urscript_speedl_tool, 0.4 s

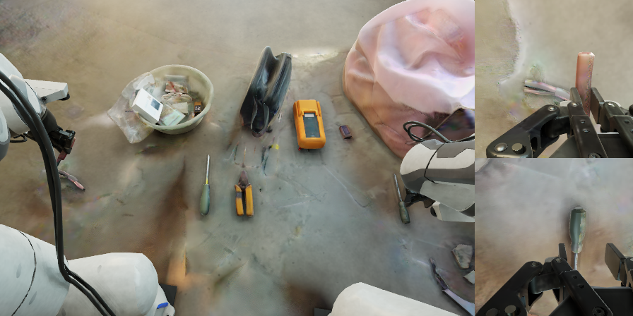R 461 765 278, 0 100 0, -100 0 7, 45. L -498 734 433, -1 100 -1, 99 0 -13, 16. Camera 853, -1 88 48, 100 1 0

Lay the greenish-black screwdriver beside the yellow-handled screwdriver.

speedl(in_tool([0.005, -0.001, 0.092, 0.00, 0.00, 0.00]), a=5) # right
rq_move(123) # right
speedl(in_tool([0.043, 0.250, -0.081, 0.00, 0.00, 1.10]), a=5) # left
rq_move(254) # left
